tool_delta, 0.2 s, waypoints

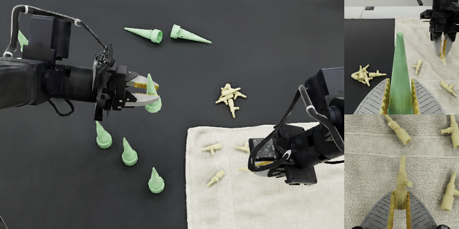R 152 664 247, -52 85 2, -8 -8 99, 8. L -46 550 345, 97 25 1, 1 -1 -100, 17. Camera 716, -1 88 48, 100 2 0

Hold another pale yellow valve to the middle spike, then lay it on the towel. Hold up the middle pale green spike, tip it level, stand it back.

R487486514503499502492 L500500500500500500483
